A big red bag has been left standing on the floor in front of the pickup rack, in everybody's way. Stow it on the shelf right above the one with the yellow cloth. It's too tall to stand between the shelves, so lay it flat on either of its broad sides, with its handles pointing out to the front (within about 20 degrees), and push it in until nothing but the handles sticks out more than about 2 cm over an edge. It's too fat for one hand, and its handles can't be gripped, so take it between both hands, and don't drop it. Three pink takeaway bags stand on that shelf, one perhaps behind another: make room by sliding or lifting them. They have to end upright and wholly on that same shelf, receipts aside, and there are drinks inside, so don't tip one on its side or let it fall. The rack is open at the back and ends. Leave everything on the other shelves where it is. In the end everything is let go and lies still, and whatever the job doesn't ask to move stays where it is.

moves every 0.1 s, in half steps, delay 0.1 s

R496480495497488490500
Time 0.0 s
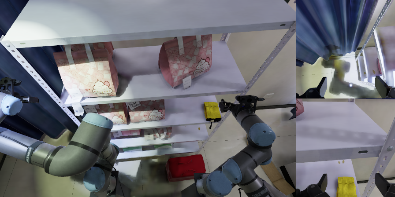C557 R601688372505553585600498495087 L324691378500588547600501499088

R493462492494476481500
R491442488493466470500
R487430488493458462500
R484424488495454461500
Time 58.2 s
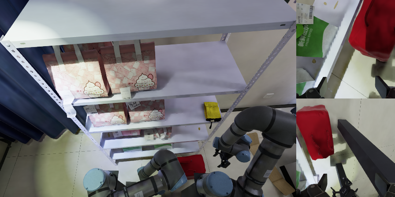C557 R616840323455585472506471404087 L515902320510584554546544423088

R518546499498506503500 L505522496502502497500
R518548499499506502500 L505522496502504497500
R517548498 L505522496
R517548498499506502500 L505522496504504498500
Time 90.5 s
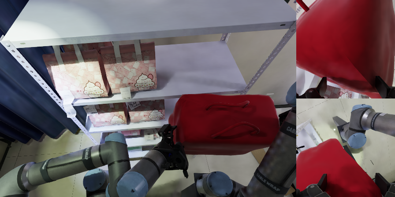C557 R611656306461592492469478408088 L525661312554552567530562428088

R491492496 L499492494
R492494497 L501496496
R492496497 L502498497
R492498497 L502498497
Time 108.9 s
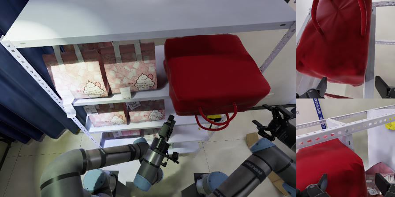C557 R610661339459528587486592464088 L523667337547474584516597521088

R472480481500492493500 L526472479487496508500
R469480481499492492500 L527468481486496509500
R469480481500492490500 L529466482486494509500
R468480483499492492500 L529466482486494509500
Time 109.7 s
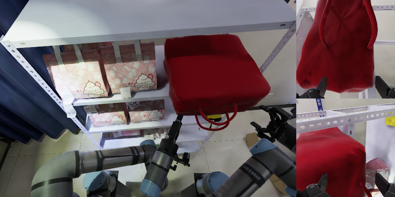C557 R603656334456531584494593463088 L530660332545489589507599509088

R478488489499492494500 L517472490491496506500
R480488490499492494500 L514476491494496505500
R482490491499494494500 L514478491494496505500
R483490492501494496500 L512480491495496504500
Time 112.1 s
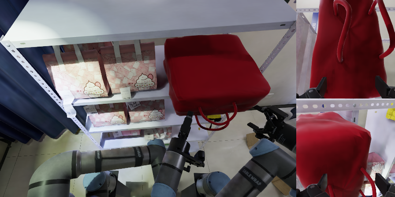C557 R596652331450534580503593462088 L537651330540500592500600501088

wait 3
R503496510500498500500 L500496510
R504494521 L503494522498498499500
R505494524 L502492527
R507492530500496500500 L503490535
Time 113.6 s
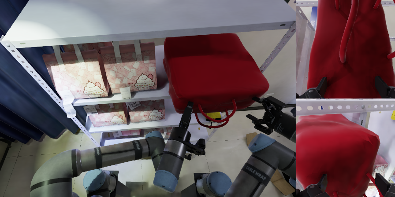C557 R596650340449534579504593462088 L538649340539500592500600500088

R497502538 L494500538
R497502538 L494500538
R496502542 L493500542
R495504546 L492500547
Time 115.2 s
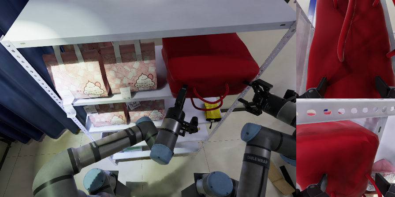C557 R594650362449534579504593462088 L535649362539500592500600500088

R495502546 L493500545500502500500
R495500546 L494500548
R495500546500502500500 L494500548
R494500548 L493500550
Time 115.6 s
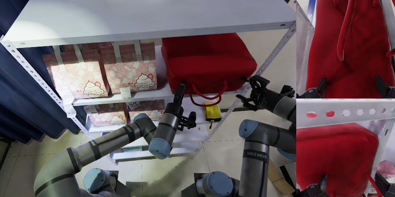C557 R593650367449534579504593462088 L534649367539500592500600500088

R494500548 L493500550
R494502548 L493500550
R495502549 L493500550
R495502546 L495500546
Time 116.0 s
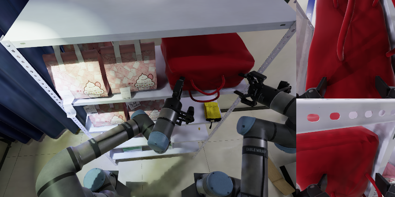C557 R592650373449534579503593462088 L533649373540500592500600500088

R495502539 L495500539
R496502532 L495500534
R500498510 L496498512
R503494492 L496494492
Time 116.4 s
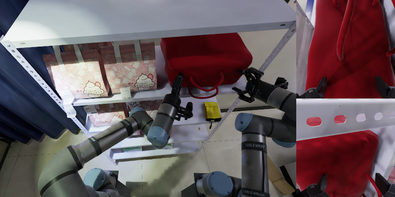C557 R592650377449534579503593462088 L533649378540500592500600500088

R505490476 L497490475
R507488465 L498486463
R509486459 L498486456
R509486454 L498486453
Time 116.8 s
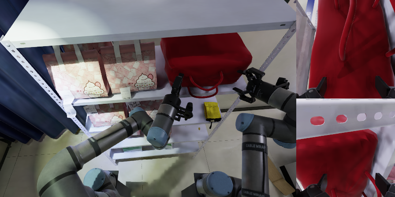C557 R592649375449534579503593462088 L533648376540500592500600500088

R509486454 L496486452
R507488460 L496488459
R517464440 L490464437
R529440419 L484438415
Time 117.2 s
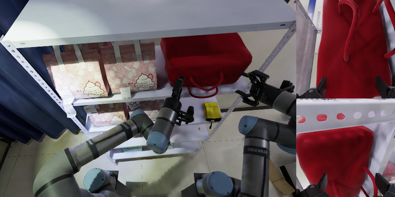C557 R593647369449534579503593462088 L533645369540500592500600500088

R540410405 L474408398
R547388395 L468384390
R543392410 L467390405
R536404427 L471402423
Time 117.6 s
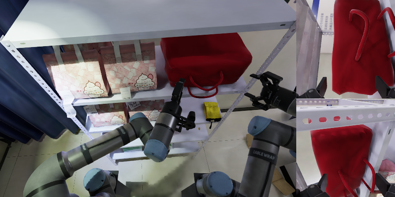C557 R598636358449535579504592462088 L530635358540500592500600500088

R525434451 L477432447
R515458471 L484456468
R509478484 L490476483
R505490494 L494488491
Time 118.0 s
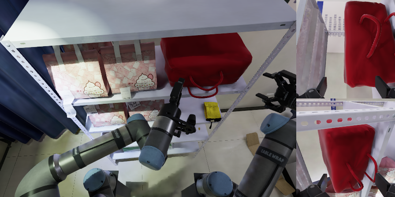C557 R601628352449534579504593462088 L528627352540500592500600500088

R504496498 L498494496
L497496498
hold
hold
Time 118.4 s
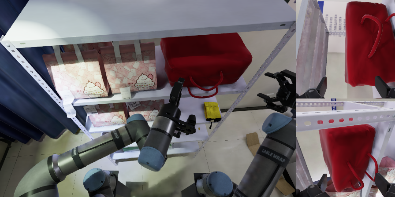C557 R601627352449534579504593462088 L527626351540500592500600500088

hold
hold
hold
hold
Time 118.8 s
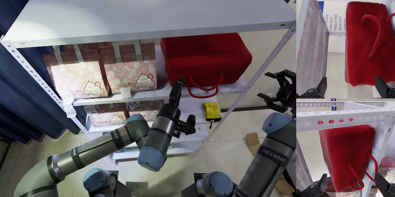C557 R601628352449534579503593462088 L527626351540500592500600500088

hold
hold
hold
hold
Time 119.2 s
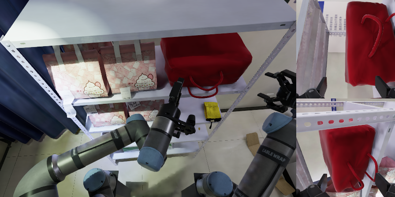C557 R601628352449534579503593462088 L527626351540500592500600500088

hold
hold
hold
hold
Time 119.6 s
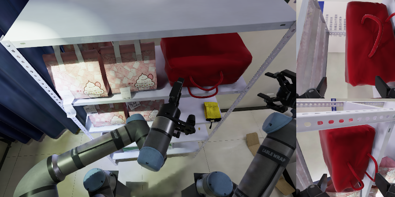C557 R601628352449534579503593462088 L527626351540500592500600500088

done
